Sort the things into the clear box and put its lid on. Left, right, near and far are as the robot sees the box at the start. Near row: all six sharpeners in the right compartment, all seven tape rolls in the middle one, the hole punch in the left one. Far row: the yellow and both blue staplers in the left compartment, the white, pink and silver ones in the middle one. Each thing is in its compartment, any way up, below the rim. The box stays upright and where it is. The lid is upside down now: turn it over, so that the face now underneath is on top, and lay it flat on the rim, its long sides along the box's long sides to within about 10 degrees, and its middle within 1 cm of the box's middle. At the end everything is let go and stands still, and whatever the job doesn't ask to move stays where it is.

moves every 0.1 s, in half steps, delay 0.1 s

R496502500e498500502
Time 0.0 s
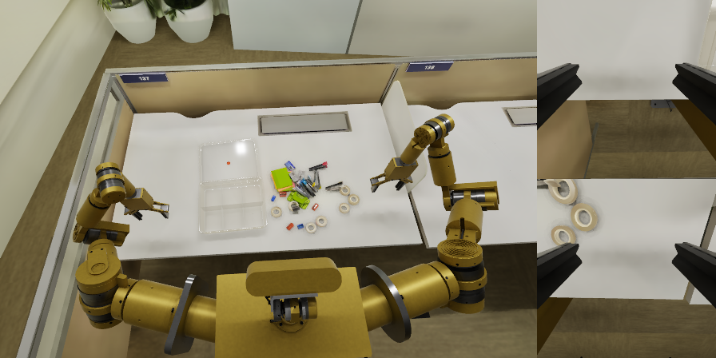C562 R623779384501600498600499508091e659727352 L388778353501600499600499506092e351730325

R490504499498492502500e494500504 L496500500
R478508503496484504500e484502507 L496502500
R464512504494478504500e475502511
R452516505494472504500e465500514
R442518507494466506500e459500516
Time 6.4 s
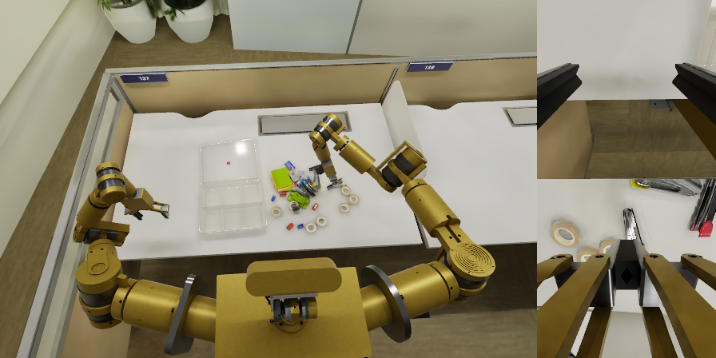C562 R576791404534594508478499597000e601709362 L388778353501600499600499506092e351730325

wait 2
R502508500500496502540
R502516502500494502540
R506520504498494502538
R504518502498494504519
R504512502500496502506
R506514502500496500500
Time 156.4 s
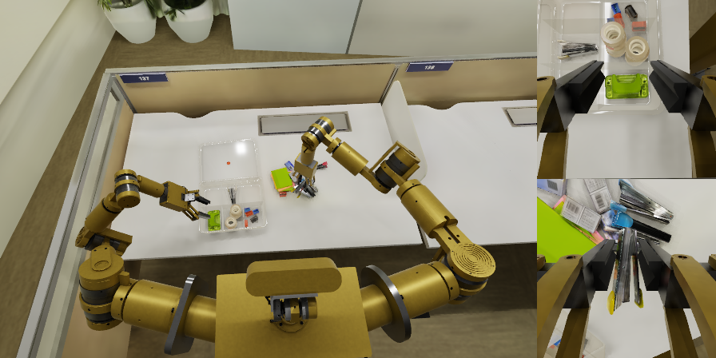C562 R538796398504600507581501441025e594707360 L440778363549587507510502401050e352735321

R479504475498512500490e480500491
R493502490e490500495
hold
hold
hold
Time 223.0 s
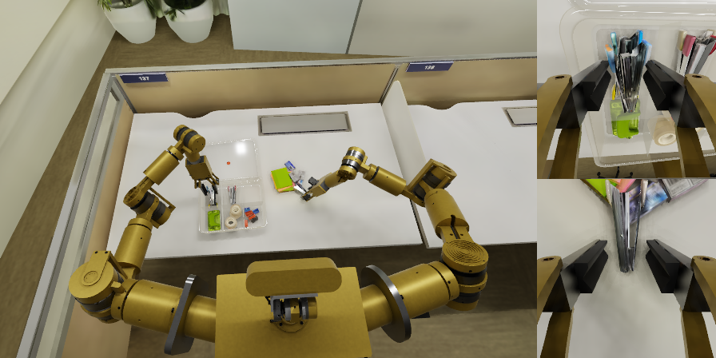C562 R545811396474594523567500575043e635728357 L436803394511598486599491513037e394719349

R500500498500498500460 L500500500500500500514
R500500500500498500460 L500500500500500500510
R502502500500500500469 L500500500500500500508
R500500500500500500479
R500500500500500500479
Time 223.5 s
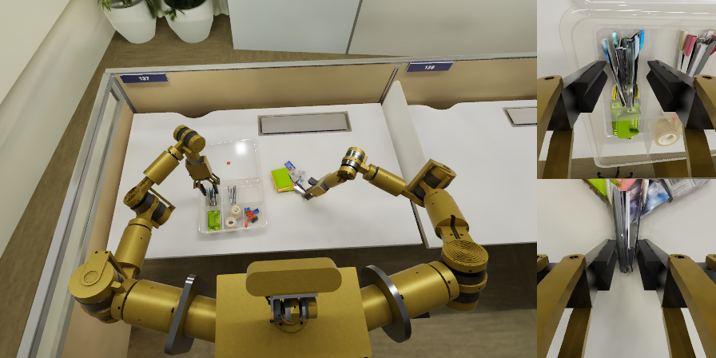C562 R545811396474594523566500575022e635728357 L436803394511598486599491513045e394719349

R500500500500500500479
hold
R500474500 L500470500
R500446500 L498440500
R498436502 L500428504
R498434506 L502426504
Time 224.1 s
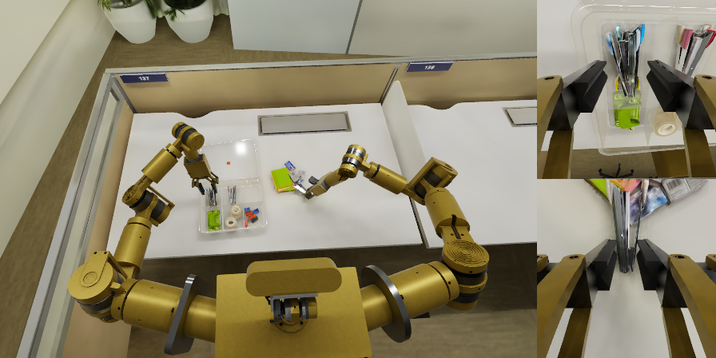C562 R546804395474594522566500576022e635725359 L435795393510598485599492513045e394715350

R500434506 L502426504500500500507
R498434506 L502426506502500500507
R498460506 L502456506
R498488504 L502488504
hold
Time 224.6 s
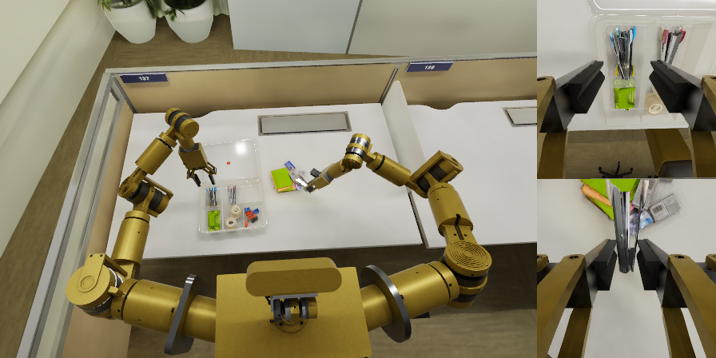C562 R545792396474594523566500575022e634719361 L435781394510599486599492513051e394708352

hold
hold
R496504500500502498490e492500502
R484518497500508494490e468506502
R469532490503514490490e436510500
R455542481505520486490e410512497
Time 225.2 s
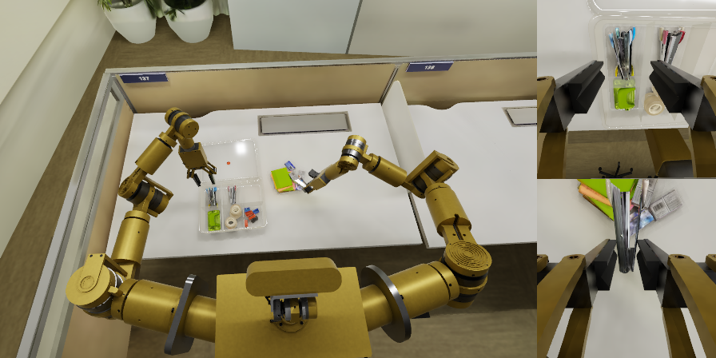C562 R543796396480595525571497570022e626720361 L435781394510599486599492513051e394708352

R443540479507522484490e388510490
R435530478513522485490e375508481
R431516478521522487490e371502471
R429500480527520489490e376496463
R429482482528518494490e384492457
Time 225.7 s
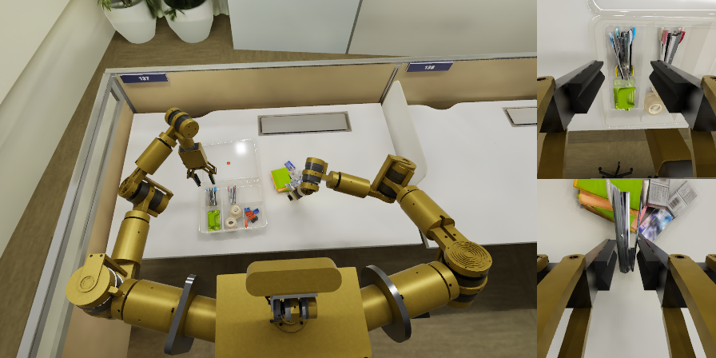C562 R531803393499592540584479550022e601721357 L435781394510599486599492513051e394708352

R433470484528514500490e404490457
R445470485524510501490e430492464
R467480490514504501490e457494476
R484492493e484496491
R496498498
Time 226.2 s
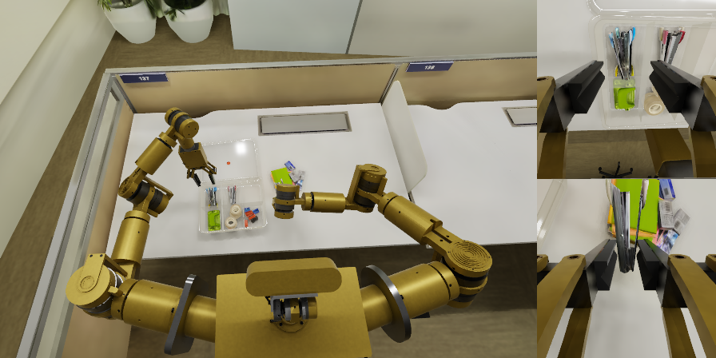C562 R519797390505582557589470536022e581720348 L435781394510599486599492513051e394708352

hold
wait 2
L520504505502498500500e512500501
L575516518506492498500e544502502
L645528530512486495500e584506501
L701532527517482491500e612508494
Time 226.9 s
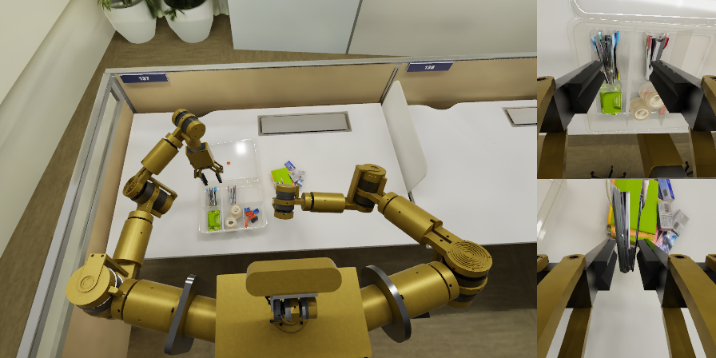C562 R519797391505582557589470536022e581720348 L446783398512599491598490518051e400708352

L736530513519482487500e629508483
L743522496519484485500e632508471
L730512477515490483500e624504465
L686502468511494485500e598500465
L616500474507496490500e559500475
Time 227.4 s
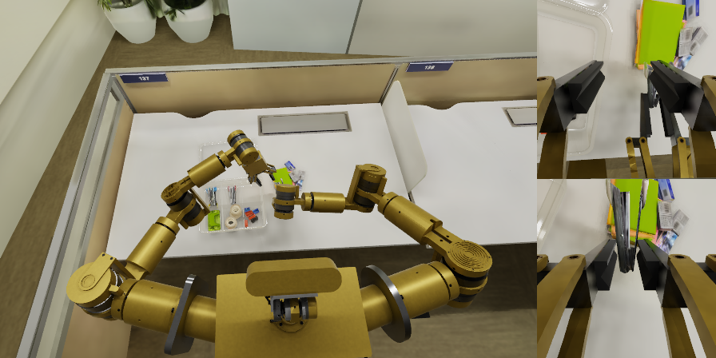C562 R519797391505582557589470535022e581719348 L509788399527596510590471533051e430710347

L545500487e523500489
L508500496
hold
hold
hold
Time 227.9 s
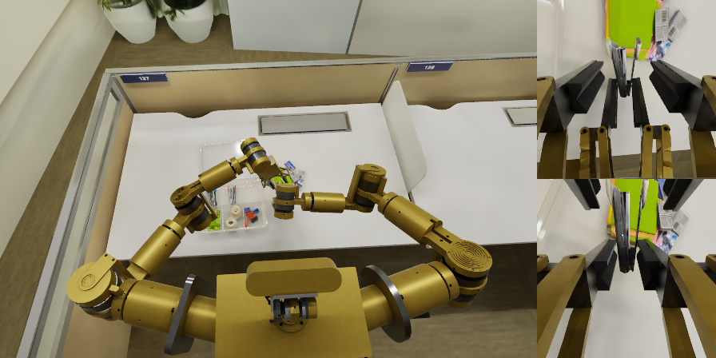C562 R519797391505582557589470535022e580719348 L514788397529595511589469533051e436710344

hold
R498488500
R494478500
R490474499
R490474497
R490472497
R490474497 Le492488508
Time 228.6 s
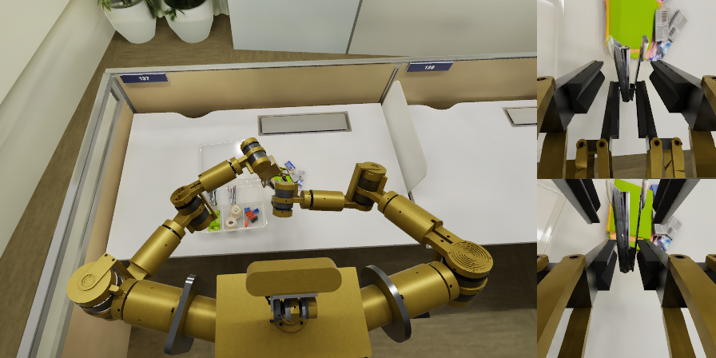C562 R518791391505582558589470535022e579716349 L514788397528595511589469533051e436710345

R494484498 Le492488508
R498496500 L492500506
L500500498500500500460
L502502496500500500460
L502500498498500500462
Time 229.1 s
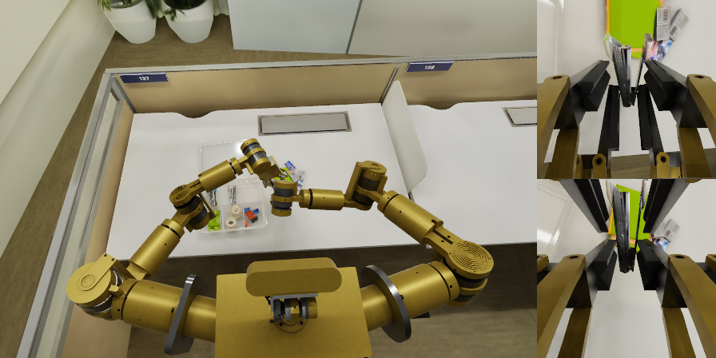C562 R517789390505582557588470535022e578715349 L515789397528595512589469533035e435709345

L498500500498500500469
L500500500500500500469
L500502500500500500469
R500500500500500500518
R500500500500500500518
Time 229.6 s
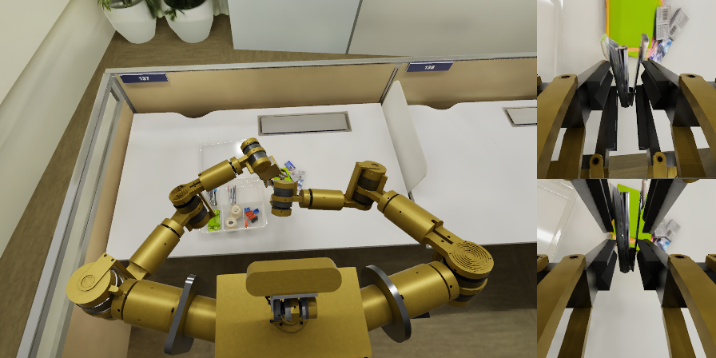C562 R517789390505582557588470536023e578715349 L515789397528595511589470533032e435708345

R500500500500500500516
R500500500500500500505
hold
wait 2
R500490494
R499482488
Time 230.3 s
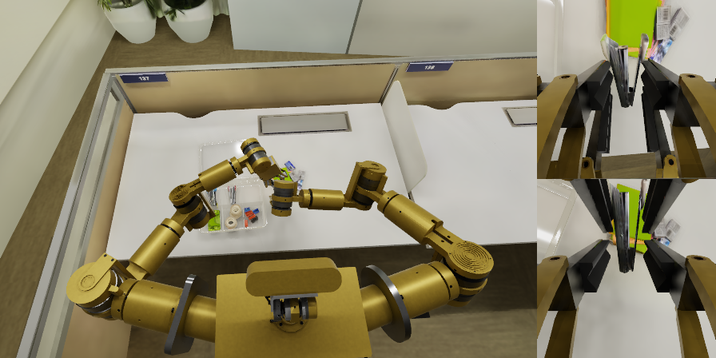C562 R517789390505582557588469535038e578715349 L515789397528595511589470533032e435708345

R497480488
R497484490
R497456486500500500507 L500478500
R495426478500500500507 L500456500
R493448488502500502505 L502468502e493474510
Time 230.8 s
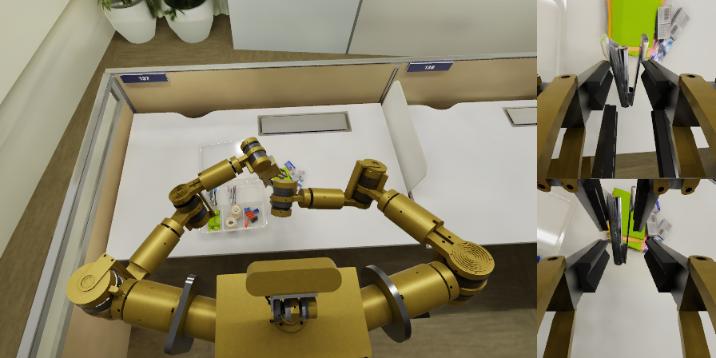C562 R518781387506582557589469534041e577712349 L514787396528596511590470533032e435707345

R494484498 L502488502e492486506
L494498506
hold
hold
hold
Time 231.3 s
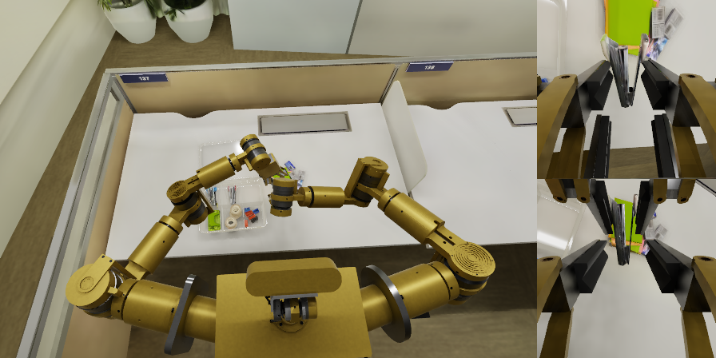C562 R517776386505581558589470534043e575708349 L514784396528595510589470533032e432705347

L476506505498502502490e488506505
L413522509494508508490e455518513
L343538511487512513490e419530523
L297546509483514515490e393538522
L284542500481514513490e385540516
L314532489484512507490e397536506
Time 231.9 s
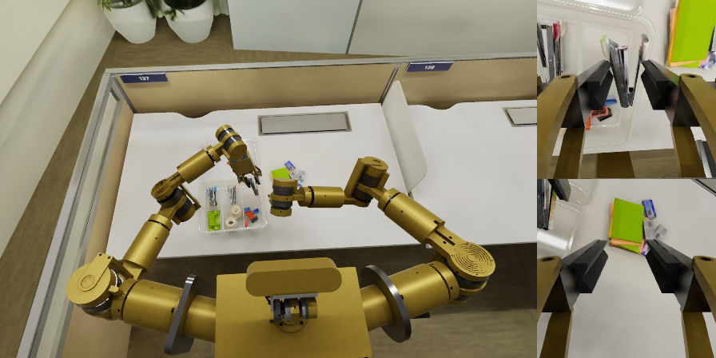C562 R517776386505581558589470534043e575708349 L474791398518598497596483522032e417710350

L380520489490506503490e432524500
L452508495e474508499
L490502499
hold
hold
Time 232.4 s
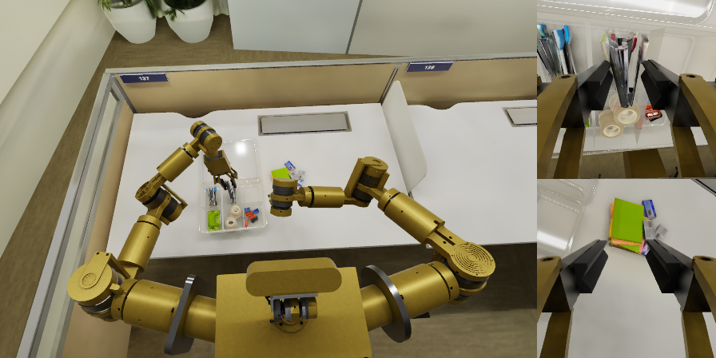C562 R517776386505581558589470534043e576708349 L459794397516598492597486520032e405714351

hold
R506504500496498498500e506500504
R522514501488494497500e527504518
R544524500480488497500e556510535
R566528502472482494500e582514545
R582526503468478496500e605514550
R592516501470476500500e625512549
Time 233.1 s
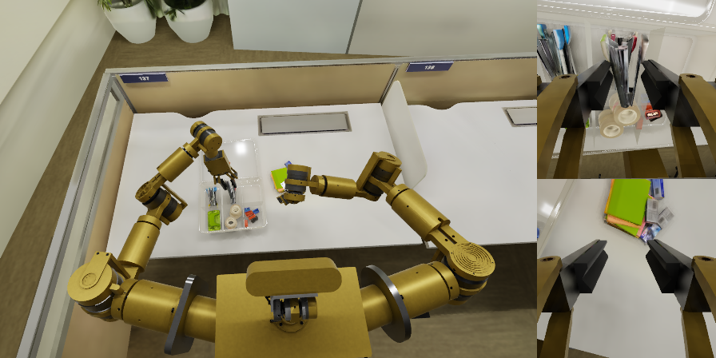C562 R528782383501592540580475554043e592710357 L459794397516598492597486520032e405714351

R600504500472472502500e638510542
R604494496476470507500e643506530
R605484492482472507500e641502518
R599480492488474505500e626496507
R583478491492478506500e608494498
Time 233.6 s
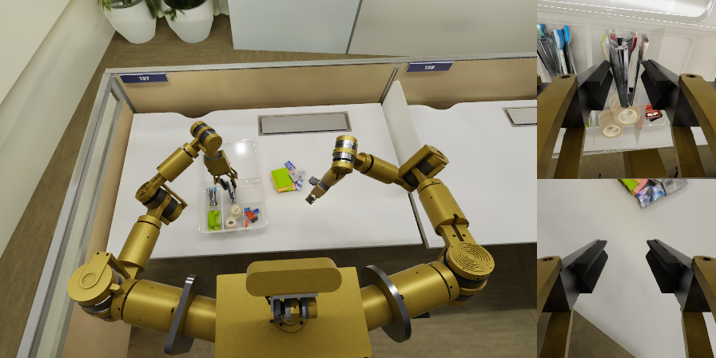C562 R553779379488598518560493580043e623712364 L459794397516598492597486520032e405714351

R567482492496484504500e584494495
R540490494498490502500e550496495
R518496501e522498497
R504500502
hold
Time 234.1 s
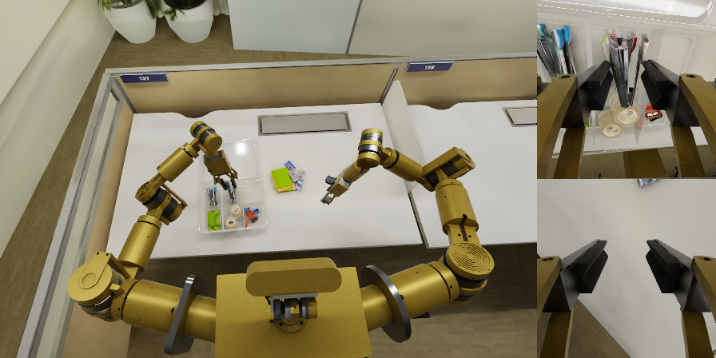C562 R562777378485598514553496585043e637711364 L459794397516598492597486520032e405715351

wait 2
L502512498500502500490
L502522494
L503526490500504502490
L500518494
L500518496
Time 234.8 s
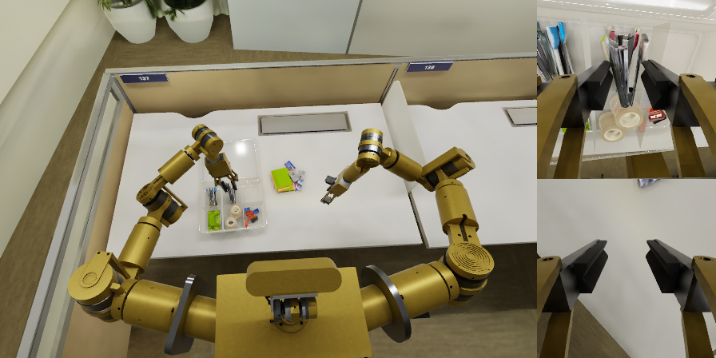C562 R561777378485598514553496585043e637711364 L459798395515598492597486518032e405717350

L500524498
L500528496
L500518496
L500508498500502500514
L500502500500502500514
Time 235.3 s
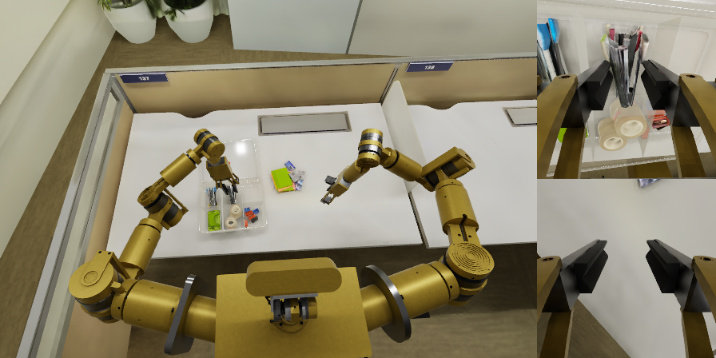C562 R561777378485598514553496585043e637711364 L459803395516598492598486517032e406719349

L500500500500500500512
hold
hold
hold
hold
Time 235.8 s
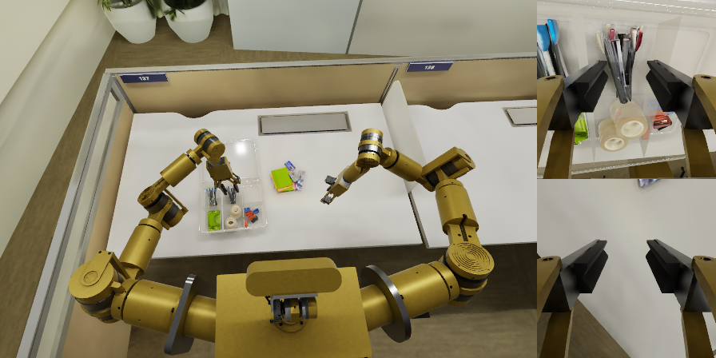C562 R561777378485598514553496585043e637711364 L459803395515598491598486517044e406718349

L500470500
L500442500
L500432504
L500430504
L502430504
L502428504
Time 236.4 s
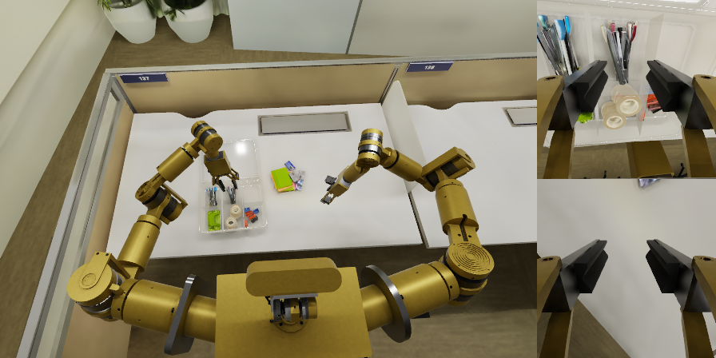C562 R561777378485598514553496585043e637711364 L459788394515598491598487517044e405712352

L502428504502500500460
L502428506502500500460
L502458504500500498470
L504488502500500498490
L502500500
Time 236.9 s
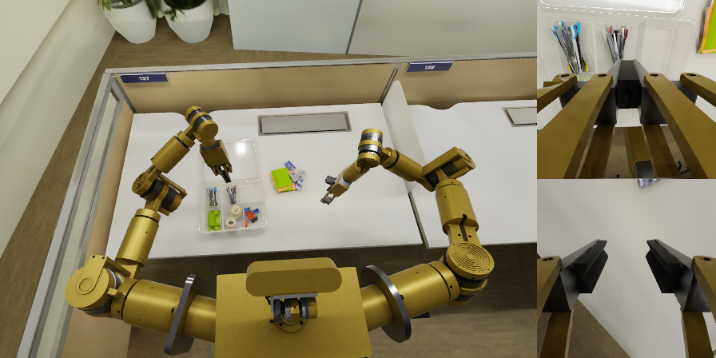C562 R561777378485598514553496585043e637711364 L459774395515598492598486517000e406704353

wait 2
L502506508502500500500e502502500
L504524528508498502500e506510498
L509546555516496503500e510522495
L514564577524496503500e515532491
L517574593532498506500e517540489
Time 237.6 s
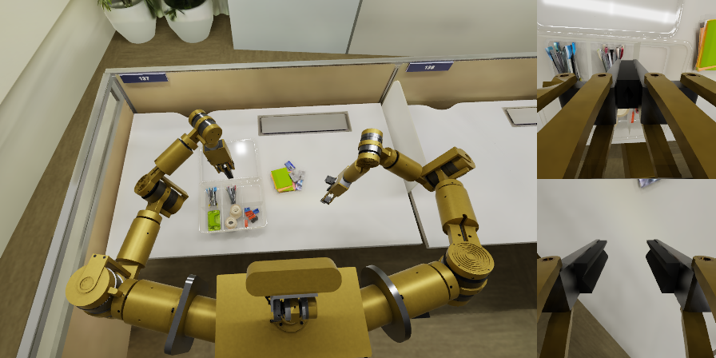C562 R561777378485598514553496585043e637711364 L461782407515599504597485518000e408708352

L518578605538504508500e521546485
L522578609540510508500e525550481
L532570606542516508500e527552478
L545560593543522510500e527554476
L562550578542528508500e526552473
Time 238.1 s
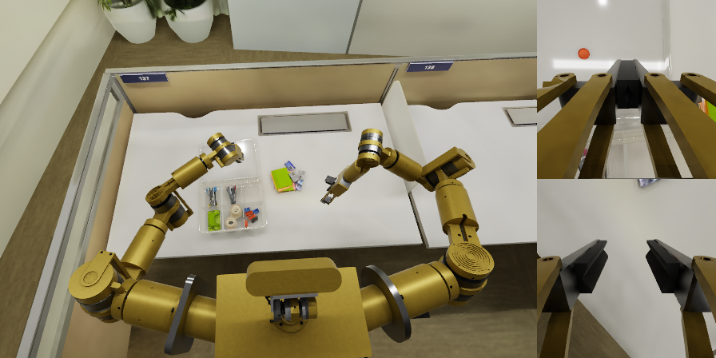C562 R561777378485598514553496585043e637711364 L470799439511590543599487501000e414720348

L575538556538532508500e524550471
L582530535536534508500e522546471
L587528513530534506500e516542473
L576524498522530505500e513532477
L561518491516524503500e511524483
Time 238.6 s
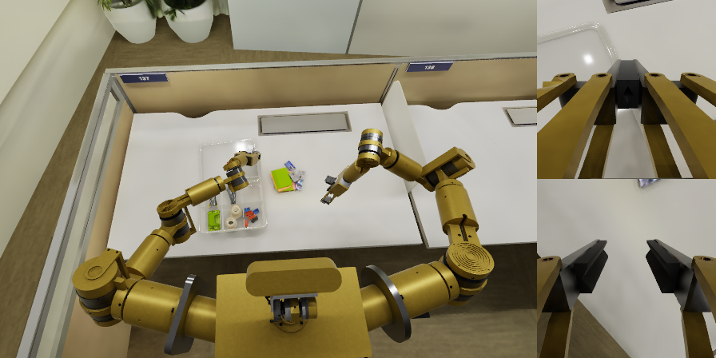C562 R561777378485598514553496585043e637711364 L489805449522574563596496471000e419730342

L537512490508514502500e507514488
L512508495e506504496
L504500498
hold
hold
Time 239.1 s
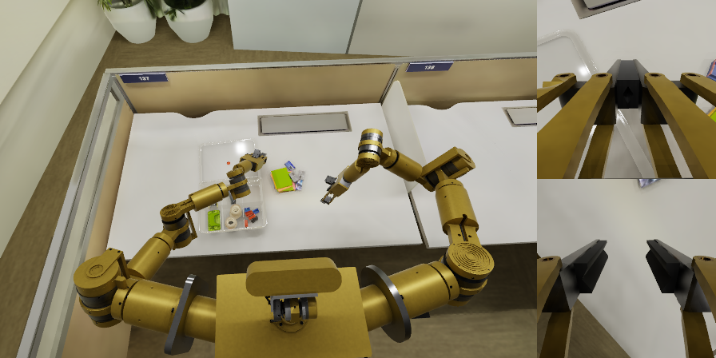C562 R561777378485598514553496585043e637711364 L496807447526571565593500462000e420733339

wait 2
L500502500
L500504500
L500504500
L498506500
L498506500
L500506498
L500506498
L498506500498500500500
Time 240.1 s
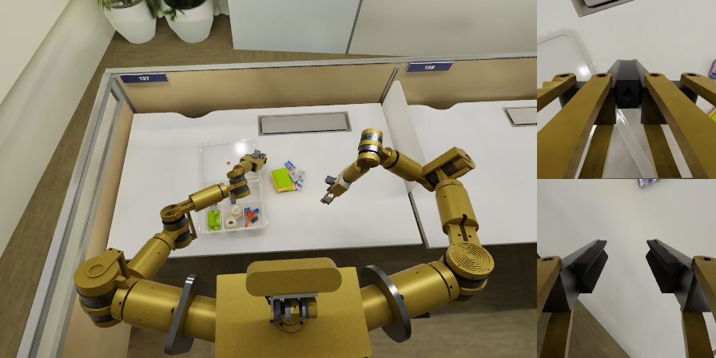C562 R561777378485598514553496585043e637711364 L496808447527571565593500462000e420734339

L498504500
L500502500
L500506500
L500506500
hold
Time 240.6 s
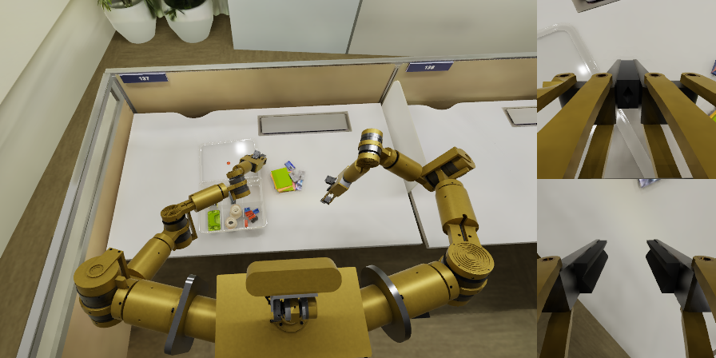C562 R561777378485598514553496585043e637711364 L495809447527571565593500462000e421734339

L500504498
L500506500
L500504500
L500504500
L500506500
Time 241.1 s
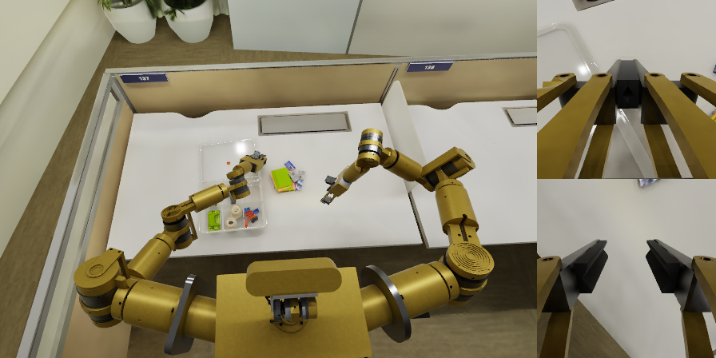C562 R561777378485598514553496585043e637711364 L495810447527571565593500462000e421734339

L500504500
L500504498
L500506500
L500504500e502492504
L500504500e502492506
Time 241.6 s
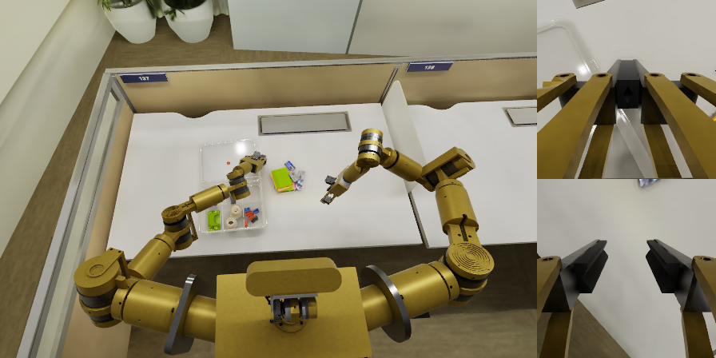C562 R561777378485598514553496585043e637711364 L496811447527571565593500462000e421734338

L500504502
L500500500
L500500500
hold
L502498498
hold
L490500499
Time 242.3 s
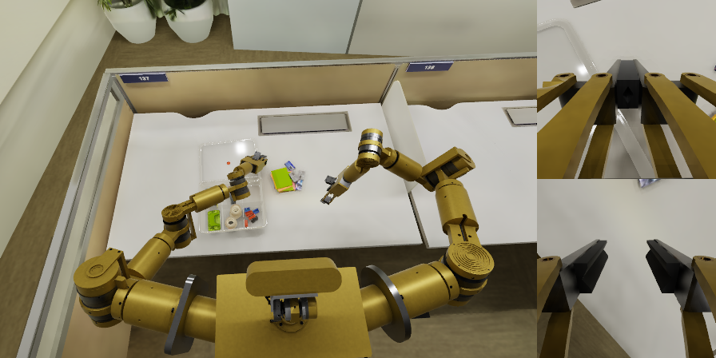C562 R561777378485598514553496585043e637711364 L496811447527571565593500462000e421734339

L484496499498500502500
L474498499496500502500
L472498500496500502500
L470500502
L472498502496498502500
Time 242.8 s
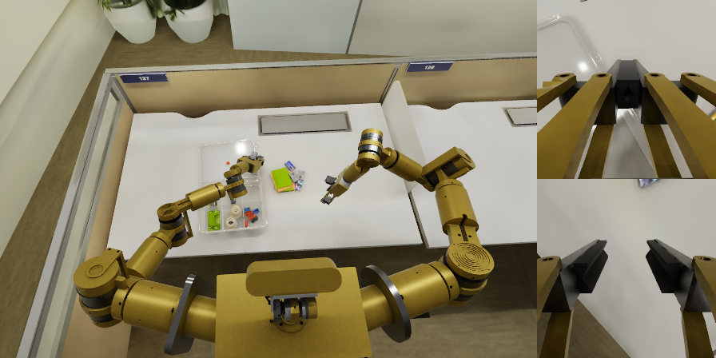C562 R561777378485598514553496585043e637711364 L490811447526573563592500462000e416733340

L468500500
L472496500496500500500
L478500499
L478498501
L474500501498500502500
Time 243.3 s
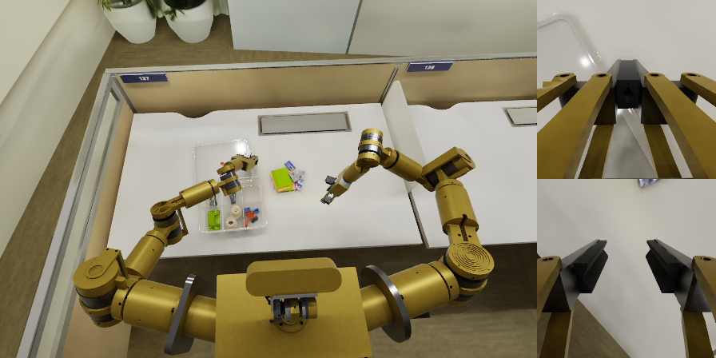C562 R561777378485598514553496585043e637711364 L484811446525576560592499462000e411732342

L468502500496500504500
L470498500
L470498500496500500500
L470500498
L470498502496498502500
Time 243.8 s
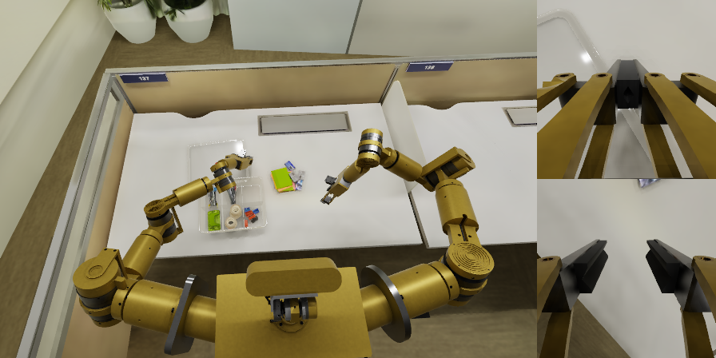C562 R561777378485598514553496585043e637711364 L476811446524578558592500462000e406732343

L478500501
L482496501
L474498499498500502500
L470500498496500502500
L470500500496500502500
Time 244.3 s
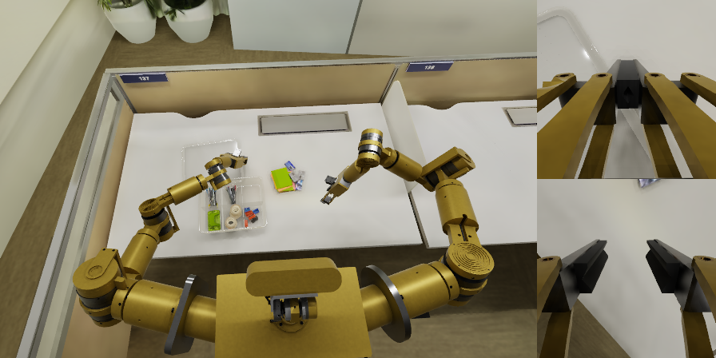C562 R561777378485598514553496585043e637711364 L471811446523580556592500462000e402731343

L468500500
L468498500496500502500
L470500500
L480498503
L478500499496498502500
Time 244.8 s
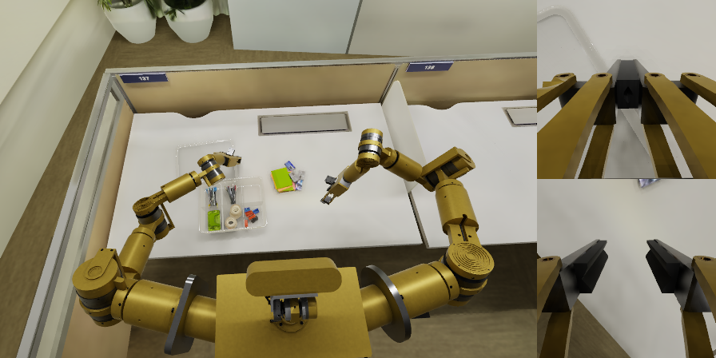C562 R561777378485598514553496585043e637711364 L463811446522582553592500462000e397730344

L474500499
L472496500498500502500
L470498498496500502500
L470498500
L470498502496500502500
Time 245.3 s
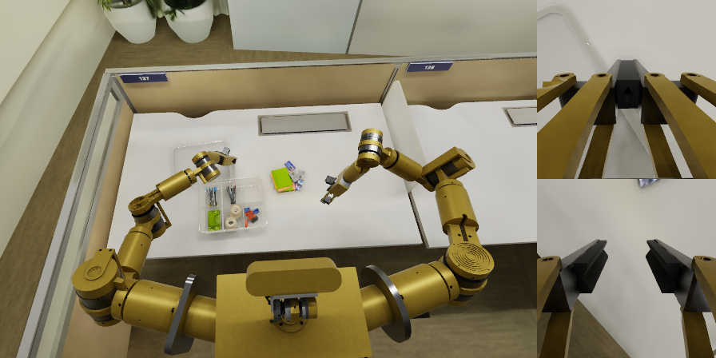C562 R561777378485598514553496585043e637711364 L456811445521584550593500462000e394728345

L468500500
L480498501
L476500499498498502500
L474500499496500502500
L472498498
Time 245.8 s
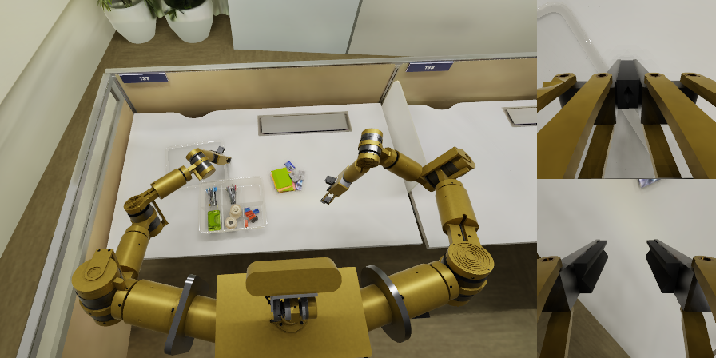C562 R561777378485598514553496585043e637711364 L450811445520586547592500461000e391727345

L470498500496498502500
L468500500
L472498500496500502500
L468500498
L480498501
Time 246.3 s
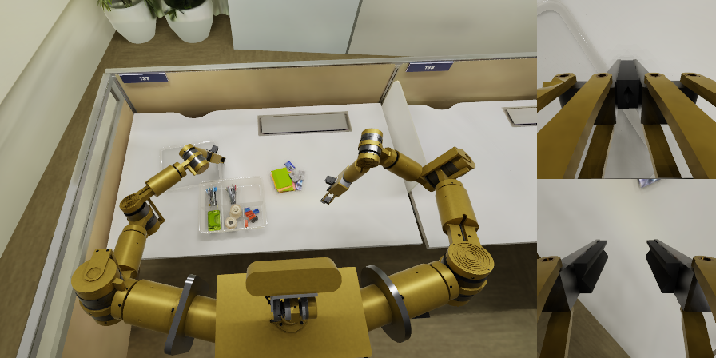C562 R561777378485598514553496585043e637711364 L442812445518588545593500462000e388725345

L478500501496500502500
L474500499
L472498500498500502500
L470500498496500502500
L470498498
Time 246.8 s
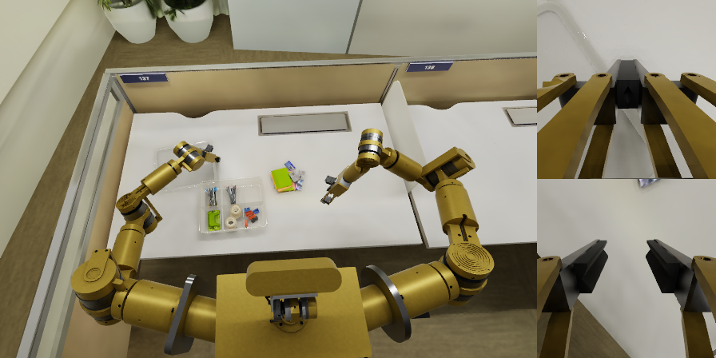C562 R561777378485598514553496585043e637711364 L437812445518589542592500461000e386724345

L468498500496498502500
L468500498
L482498501
L480500501498500502500
L474500499496500502500
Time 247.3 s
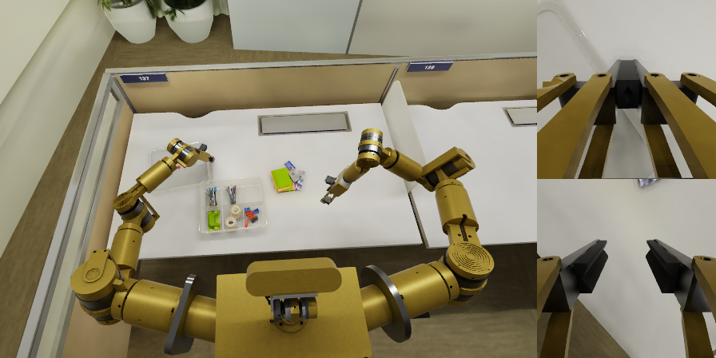C562 R561777378485598514553496585043e637711364 L430812444517590539592500462000e384723346

L470498500496500502500
L470498500
L470498500496498502500
L470500498
L472498500496500502500
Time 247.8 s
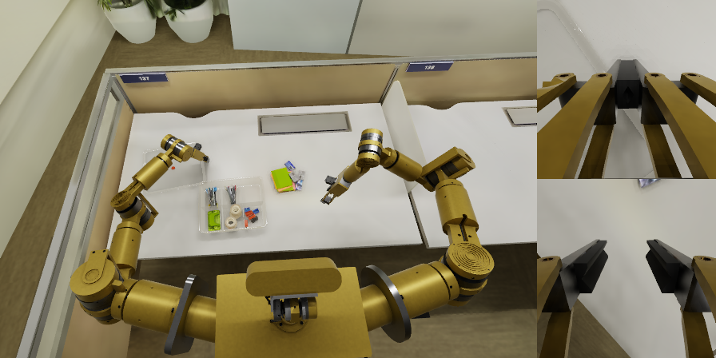C562 R561777378485598514553496585043e637711364 L422812444515592536593500462000e383721346

L478500499
L500472502
L510450501
L510442501500500500540
L506436504502500500540
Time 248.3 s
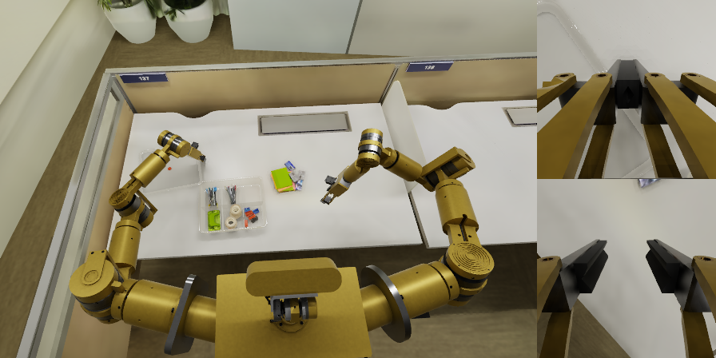C562 R561777378485598514553496585043e637711364 L420807442514593533593499462004e383718347

L504462504502500500540
L500488502500500500540
L500498500500500500540
L500500500500500500530
L498500500500500500513
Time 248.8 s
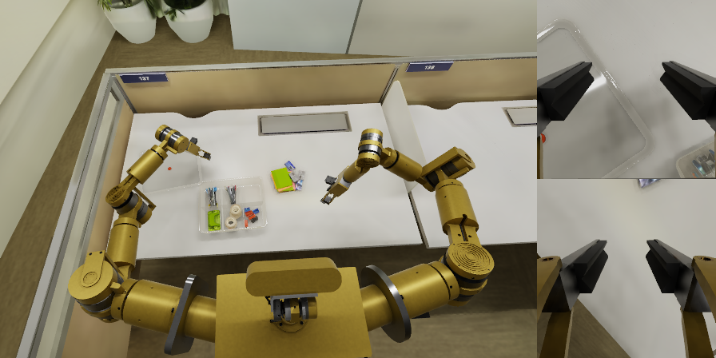C562 R561777378485598514553496585043e637711364 L421801443514593534593500462082e382715348

hold
hold
hold
L477512483494494500500e490504495
L417540441480476501500e467514486
L356562396468456504500e445524473
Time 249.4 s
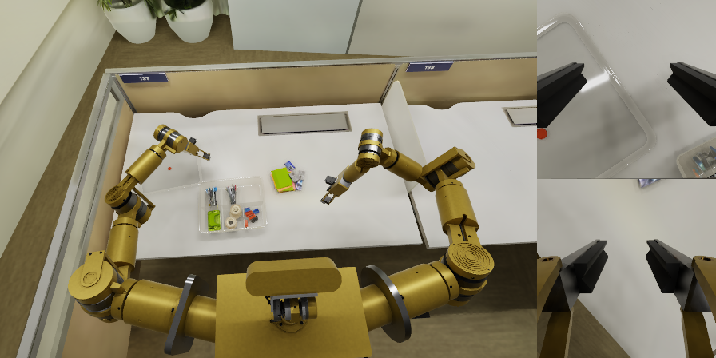C562 R561777378485598514553496585043e637711364 L414803438511595529595498470085e378716346

L329564366461448508500e432526464
L343550369465452508500e438522464
L395526412478468505500e455514473
L458510464492488502500e481506489
L490502493
